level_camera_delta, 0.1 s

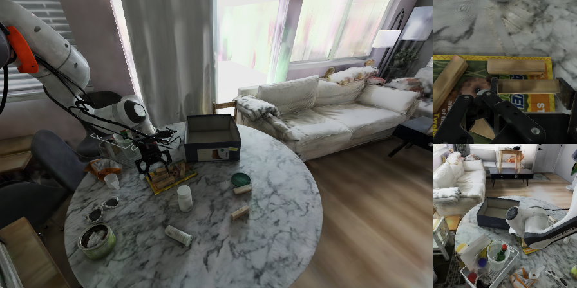R -239 543 540, 32 83 -46, -80 -2 -59, 74. Camera 582, 0 57 82, 100 0 0

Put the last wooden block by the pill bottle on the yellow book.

R503513503501501499459
